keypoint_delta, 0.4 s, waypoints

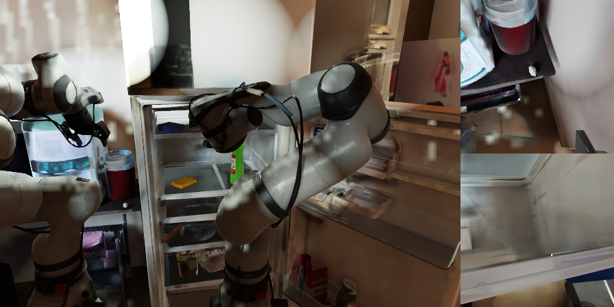R -121 253 1142, -56 28 78, -83 -18 -53, 72. L -494 294 1019, 3 87 50, 100 -2 -4, 89. Camera 812, 0 30 95, 100 0 0

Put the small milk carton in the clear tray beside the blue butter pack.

R504497510516500511488503493 L500500500505500500496500500
